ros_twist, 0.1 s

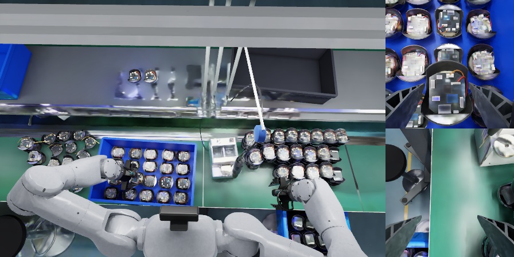R 155 -401 145, 1 34 -94, 100 0 1, 79. L 227 260 89, -1 -36 -93, -100 4 0, 65. Camera 71 -45 1254, 35 2 -94, 2 -100 -1

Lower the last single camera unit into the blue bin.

right_twist: {linear: {x: 0.000, y: 0.000, z: 0.000}, angular: {x: 0.00, y: 0.00, z: 0.00}}
right_gripper: {position: 0.080}
left_twist: {linear: {x: 0.005, y: 0.074, z: -0.029}, angular: {x: 0.00, y: 0.00, z: 0.00}}
left_gripper: {position: 0.049}
